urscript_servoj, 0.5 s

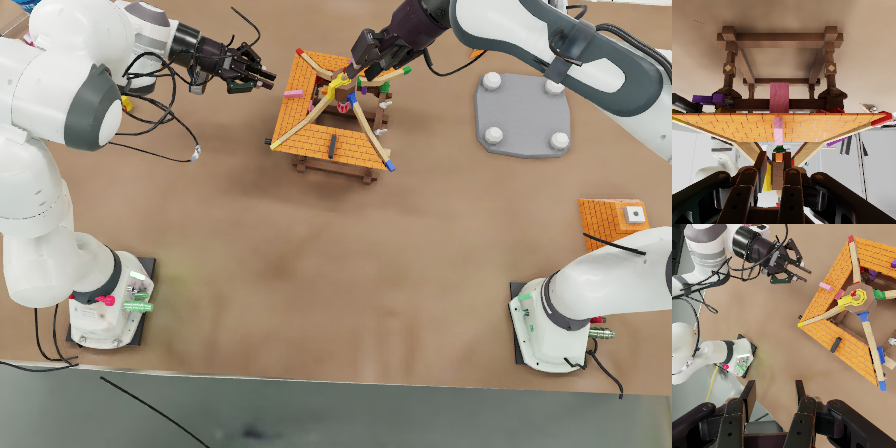R joints 25 -17 20 -115 40 116 7, 290 -32 491, -11 59 -80, 41 -71 -58, 43. L joints -73 20 61 -131 -91 99 -40, 457 176 225, -10 -91 -40, 99 -11 1, 21. Camera -262 -6 1205, 35 0 -94, 5 -100 2
servoj([0.4371, -0.3040, 0.3431, -2.0144, 0.7028, 2.0275, 0.1175]) # right
rq_move(130) # right
servoj([-1.2809, 0.3514, 1.0684, -2.2894, -1.5889, 1.7288, -0.6952]) # left
rq_move(196) # left

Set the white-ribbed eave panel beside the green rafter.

rq_move(133) # right
servoj([-1.2761, 0.3442, 1.0742, -2.2910, -1.5741, 1.7208, -0.6954]) # left
rq_move(194) # left
